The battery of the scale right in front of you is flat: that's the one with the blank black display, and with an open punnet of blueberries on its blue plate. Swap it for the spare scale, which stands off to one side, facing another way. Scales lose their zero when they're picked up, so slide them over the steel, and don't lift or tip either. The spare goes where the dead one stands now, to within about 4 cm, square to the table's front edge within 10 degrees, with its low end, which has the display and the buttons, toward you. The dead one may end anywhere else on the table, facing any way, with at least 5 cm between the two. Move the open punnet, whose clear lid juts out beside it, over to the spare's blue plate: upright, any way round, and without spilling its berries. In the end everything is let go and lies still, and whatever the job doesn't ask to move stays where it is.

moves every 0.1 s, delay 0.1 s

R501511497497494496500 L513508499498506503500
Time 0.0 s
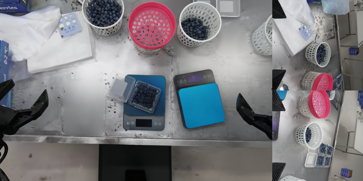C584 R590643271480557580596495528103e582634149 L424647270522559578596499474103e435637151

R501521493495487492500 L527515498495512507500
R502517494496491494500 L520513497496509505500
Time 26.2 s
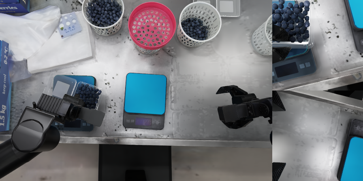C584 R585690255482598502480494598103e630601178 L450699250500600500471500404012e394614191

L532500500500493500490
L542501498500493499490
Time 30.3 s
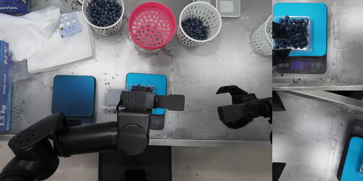C584 R585690255482598502480494598103e630601178 L509684257515599500495501400029e434627217

L476479499500499490540e459496485
L488495500500499498540
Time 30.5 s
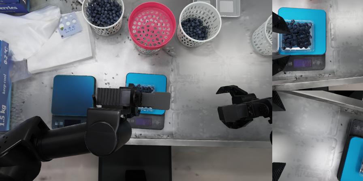C584 R585690255482598502480494598103e630601178 L503679257524597501496502400059e427626214

L499502497499500500540
L500502498500500500532
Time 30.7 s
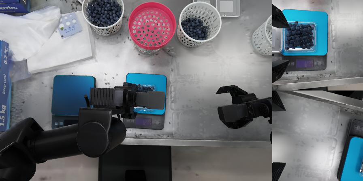C584 R585690255482598502480494598103e630601178 L503679257524597500496501400085e425626214

L500502498500500500518
L500502497499501500507
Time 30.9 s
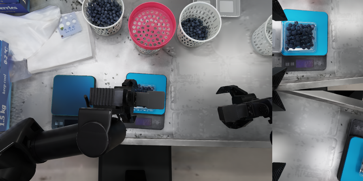C584 R585690255482598502480494598103e630601178 L503679257524597500496501400102e425626213

L499501498
hold
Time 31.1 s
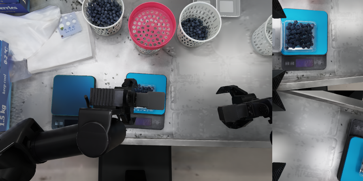C584 R585690255482598502480494598103e630601178 L503679257524597500495501400104e425626213

hold
hold
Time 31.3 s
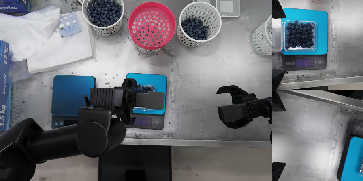C584 R585690255482598502480494598103e630601178 L503679257524597500495501400104e425626213

hold
hold
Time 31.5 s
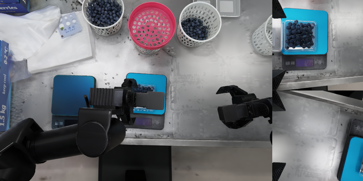C584 R585690255482598502480494598103e630601178 L503679257524597500495501400104e425626213

hold
hold
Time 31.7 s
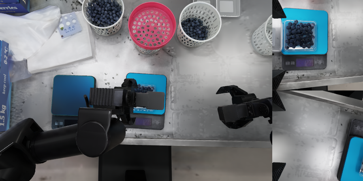C584 R585690255482598502480494598103e630601178 L503679257524597499495501400104e425626213

hold
hold
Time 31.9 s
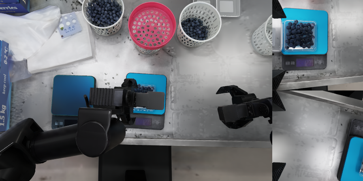C584 R585690255482598502480494598103e630601178 L503679257524597499495501400104e425626213

hold
hold
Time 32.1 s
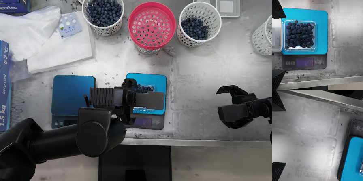C584 R585690255482598502480494598103e630601178 L503679257524597499495501400104e425626213

hold
hold
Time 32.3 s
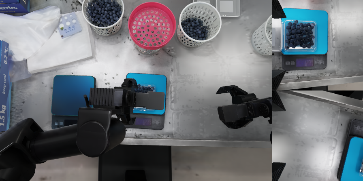C584 R585690255482598502480494598103e630601178 L503679257524597499495501400104e425626213

done
